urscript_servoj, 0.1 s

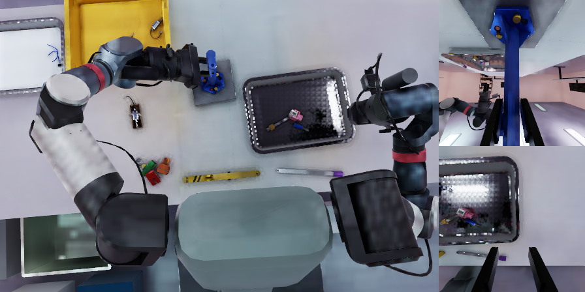R joints -7 -36 -22 -125 -42 109 -84, 237 -385 150, 8 -1 -100, 2 -100 2, 45. L joints -91 56 -109 -73 15 -40 -142, 410 50 163, 5 -86 -50, 100 6 0, 25. Camera 64 52 1138, 11 -1 -99, -8 -100 0
servoj([-0.1206, -0.6345, -0.3875, -2.1784, -0.7264, 1.9057, -1.4643]) # right
rq_move(0) # right
servoj([-1.5850, 0.9812, -1.9011, -1.2658, 0.2636, -0.7049, -2.4800]) # left
rq_move(114) # left

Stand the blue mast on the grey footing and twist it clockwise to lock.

servoj([-0.1276, -0.6375, -0.3211, -2.2268, -0.7126, 1.9146, -1.3334]) # right
servoj([-1.5796, 0.9816, -1.9006, -1.2578, 0.2623, -0.7113, -2.4768]) # left
rq_move(32) # left
